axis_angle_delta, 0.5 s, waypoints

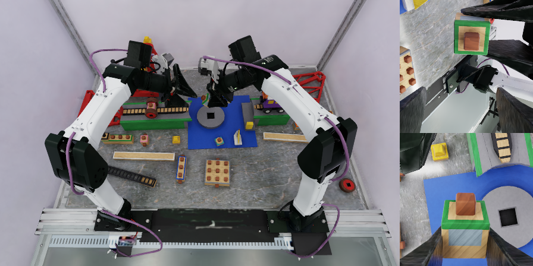R 358 -7 244, 10 79 -61, 99 -15 -3, 31. L 344 63 273, 21 -82 -53, -3 -55 83, 55. Camera -110 4 850, 49 3 -87, 1 -100 -3

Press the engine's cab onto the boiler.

right position: 0.0 -0.1 -0.1; rotation: -0.78 -0.52 0.35 0.6; gripper: 1.7
left position: 1.0 -1.4 -0.2; rotation: -0.70 -0.64 -0.31 2.4; gripper: 5.6
